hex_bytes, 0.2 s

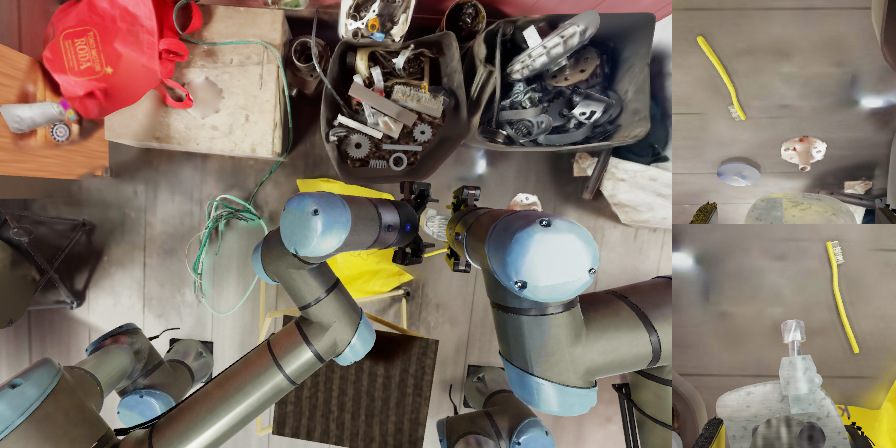R 202 556 -55, 10 99 -1, -8 0 -100, 61. L 163 554 -51, 68 73 -5, 8 0 100, 80. Camera 864, -3 99 -10, 100 3 0

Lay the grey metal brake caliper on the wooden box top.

800800800800800800C198007FC823800800800159
